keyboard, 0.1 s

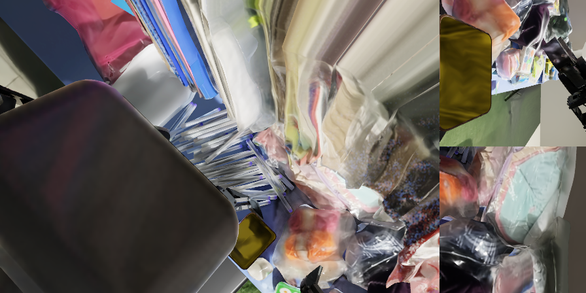R 235 769 -114, 42 57 71, 86 0 -50, 106. L 54 855 -46, 68 31 -67, -70 0 -71, 96. Camera 929, 0 98 17, 100 0 0

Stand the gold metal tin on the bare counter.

L> f2 x17
